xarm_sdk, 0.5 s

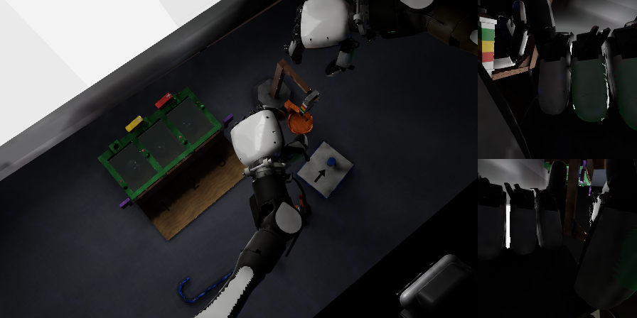R 525 -217 137, -30 54 -79, -83 -55 -6, 49, tips 29 110 71, 31 36 77, 19 75 5, 35 73 -7, 50 72 -24. L 457 -100 120, 5 -95 -32, 100 3 8, 39, tips 38 -110 66, 38 -46 70, 19 -76 8, 34 -74 -5, 46 -74 -24. Camera 274 178 1218, 17 -14 -97, -62 -78 0
right.set_servo_cartesian([524.5, -216.5, 137.0, -175.5, 37.7, -53.5])
right.set_gripper_position(436)
right.move_thumb(29.0, 109.6, 70.8)
right.move_index(31.2, 36.1, 76.8)
right.move_middle(19.3, 75.4, 5.0)
right.move_ring(35.3, 73.0, -7.2)
right.move_little(49.7, 72.2, -24.1)
left.set_servo_cartesian([456.9, -100.3, 120.3, 166.6, 70.9, 79.0])
left.set_gripper_position(350)
left.move_thumb(38.3, -110.4, 66.4)
left.move_index(38.2, -45.9, 69.8)
left.move_middle(19.2, -75.9, 8.1)
left.move_ring(34.0, -73.5, -5.4)
left.move_little(45.8, -73.7, -24.1)

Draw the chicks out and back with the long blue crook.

right.set_servo_cartesian([477.5, -208.0, 220.0, -164.3, 33.4, -35.8])
right.set_gripper_position(409)
right.move_thumb(29.0, 110.2, 70.8)
right.move_index(31.1, 35.5, 76.9)
left.set_servo_cartesian([489.2, -27.7, 170.5, 174.9, 68.9, 81.1])
left.set_gripper_position(401)
left.move_index(38.2, -46.4, 69.7)
